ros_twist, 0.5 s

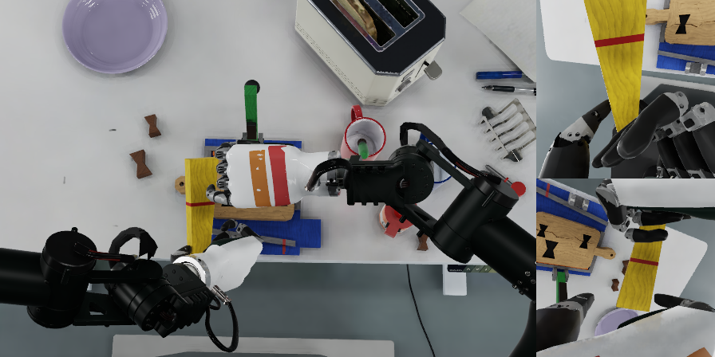R 376 17 306, 2 43 -90, -36 84 40, 55, tips -52 96 198, -57 168 213, -54 106 159, -75 108 152, -95 111 146. L 293 65 229, 15 46 -88, 7 -89 -45, 27, tips 34 111 188, 39 172 196, 42 129 142, 58 138 132, 77 145 123. Camera 166 -37 1260, 22 1 -97, 3 -100 0

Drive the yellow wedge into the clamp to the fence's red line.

right_twist: {linear: {x: -0.001, y: 0.008, z: 0.004}, angular: {x: -0.01, y: -0.02, z: 0.02}}
right_gripper: {position: 0.061}
right_thumb: {thumb_x: 0.000, thumb_y: 0.000, thumb_z: 0.000}
right_index: {index_x: 0.000, index_y: 0.000, index_z: 0.000}
right_middle: {middle_x: 0.000, middle_y: 0.000, middle_z: 0.000}
right_ring: {ring_x: 0.000, ring_y: 0.000, ring_z: 0.000}
right_little: {little_x: 0.000, little_y: 0.000, little_z: 0.000}
left_twist: {linear: {x: -0.016, y: -0.018, z: 0.012}, angular: {x: 0.05, y: 0.02, z: -0.13}}
left_gripper: {position: 0.000}
left_thumb: {thumb_x: 0.000, thumb_y: 0.000, thumb_z: 0.000}
left_index: {index_x: 0.000, index_y: 0.000, index_z: 0.000}
left_middle: {middle_x: 0.000, middle_y: 0.000, middle_z: 0.000}
left_ring: {ring_x: 0.000, ring_y: 0.000, ring_z: 0.000}
left_little: {little_x: 0.000, little_y: 0.000, little_z: 0.000}
